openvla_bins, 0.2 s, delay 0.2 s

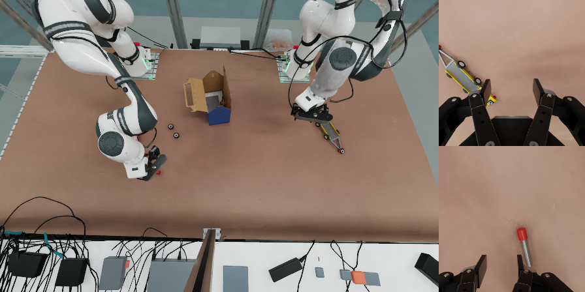R -318 80 817, -3 25 97, -58 78 -22, 43. L 397 -127 806, 13 36 92, -95 -21 22, 67. Camera 932, 1 -32 -95

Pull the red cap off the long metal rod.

126 134 131 127 121 119 123 144 128 136 125 122 118 196
